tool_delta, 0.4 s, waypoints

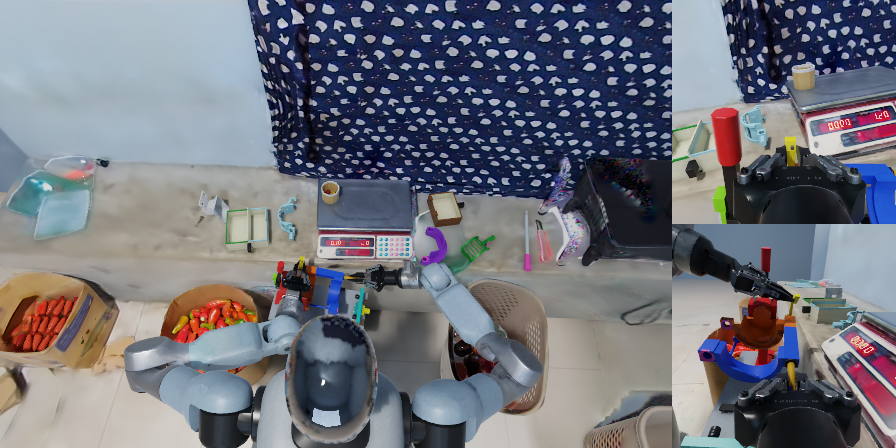R 49 1288 568, -92 36 16, 15 -5 99, 11. L -117 1217 592, 8 37 92, 98 15 -15, 15. Camera 1334, 0 85 52, 100 0 0

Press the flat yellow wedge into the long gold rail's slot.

R502500500500501500489 L477499505500497501485
